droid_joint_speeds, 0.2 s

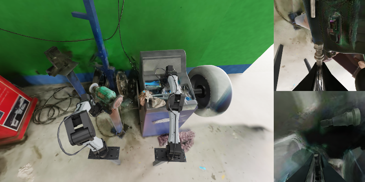R joints -3 154 151 -61 -7 44, 612 -239 876, 45 10 -89, -61 -69 -39, 10. L joints 25 90 51 -38 23 -26, 300 299 860, 36 -26 -90, 67 -60 44, 7. Camera -120 -1 1676, 62 1 -79, 3 -100 0

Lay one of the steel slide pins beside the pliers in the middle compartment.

[-0.01, -0.03, -0.03, 0.01, 0.00, 0.00, 0.99, 0.02, -0.01, -0.01, 0.01, 0.02, 0.02, 1.00]
